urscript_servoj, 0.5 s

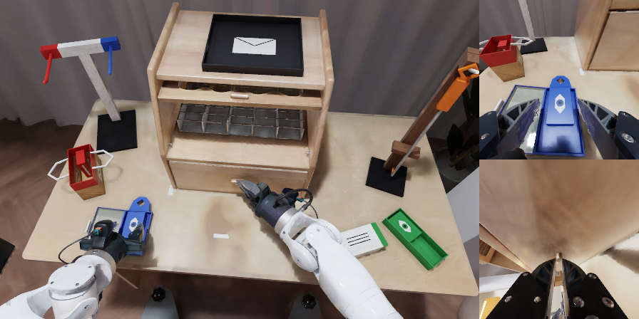R joints -80 -57 52 -89 120 13 3, 498 -18 91, 71 68 -17, -13 -12 -99, 9. L joints 120 -28 -74 -125 -62 10 39, 369 270 63, 79 0 -61, 0 -100 0, 65. Camera 83 -40 821, 56 3 -83, 5 -100 0
servoj([-1.4021, -0.9894, 0.9081, -1.5510, 2.0925, 0.2189, 0.0568]) # right
rq_move(228) # right
servoj([2.0950, -0.4936, -1.2899, -2.1819, -1.0897, 0.1753, 0.6739]) # left
rq_move(66) # left

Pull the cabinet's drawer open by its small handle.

servoj([-1.4493, -0.9645, 0.9110, -1.6068, 2.0874, 0.1936, 0.0600]) # right
rq_move(255) # right
servoj([2.0486, -0.4698, -1.3753, -2.2099, -1.2871, 0.2956, 0.6826]) # left
rq_move(132) # left
